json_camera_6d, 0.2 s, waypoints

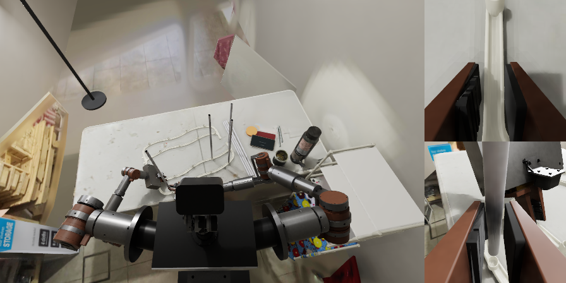R -244 275 1313, -90 -1 44, 25 -83 50, 12. L -314 244 1434, 56 27 79, 31 81 -50, 15. Camera 1366, -3 -52 -85
{"right": {"position": [-0.244, 0.275, 1.313], "rotation": [-0.364, -0.559, -0.745, 0.253, -0.829, 0.499], "gripper": 0.012}, "left": {"position": [-0.314, 0.244, 1.434], "rotation": [0.770, -0.520, -0.369, 0.309, 0.811, -0.496], "gripper": 0.015}}

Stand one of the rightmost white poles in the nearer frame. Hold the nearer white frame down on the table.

{"right": {"position": [-0.244, 0.277, 1.314], "rotation": [-0.364, -0.565, -0.740, 0.260, -0.825, 0.502], "gripper": 0.007}, "left": {"position": [-0.314, 0.244, 1.434], "rotation": [0.770, -0.521, -0.368, 0.310, 0.811, -0.496], "gripper": 0.008}}
